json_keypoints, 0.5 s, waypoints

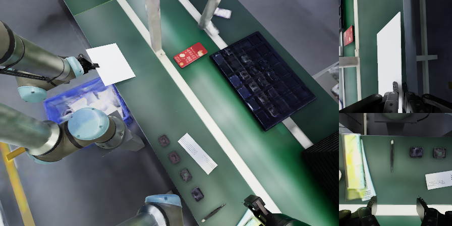R 300 -260 225, 0 0 -100, 0 100 0, 66. L 102 575 51, 76 -7 -65, -64 5 -76, 8. Camera 175 11 765, 14 22 -96, 84 -54 0
{"right": {"points": [300.1, -260.1, 344.6, 299.8, -302.9, 224.6, 300.2, -217.2, 224.6]}, "left": {"points": [11.3, 583.9, 128.2, 93.5, 575.8, 40.1, 111.4, 574.4, 61.3]}}

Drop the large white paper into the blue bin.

{"right": {"points": [300.0, -260.0, 344.6, 299.6, -303.2, 224.6, 300.0, -216.9, 224.6]}, "left": {"points": [10.7, 586.3, 164.2, 95.5, 578.3, 79.0, 108.4, 577.3, 94.3]}}
